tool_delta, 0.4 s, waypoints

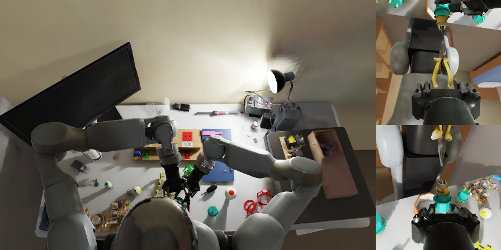R -17 1214 234, -52 59 -62, -84 -25 47, 34. L -5 1017 160, 21 53 -82, 97 -3 23, 55. Camera 1305, 2 90 44, 100 -2 0

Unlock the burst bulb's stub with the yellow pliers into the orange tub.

R501499500500500500466 L513501501500500500458
